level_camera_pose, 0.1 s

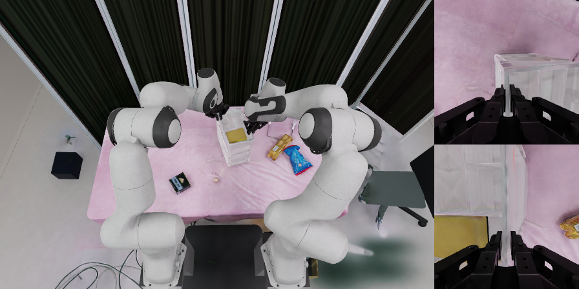R 142 1097 726, -25 97 -9, 93 26 27, 12. L -19 1080 802, 14 99 4, 95 -15 27, 6. Camera 1350, -2 86 51, 100 3 0
R536774432475597491593526527012 L495770451514599504595485527006

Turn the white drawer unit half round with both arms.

R532774428474597496596526511000 L495769453515599501598485511000
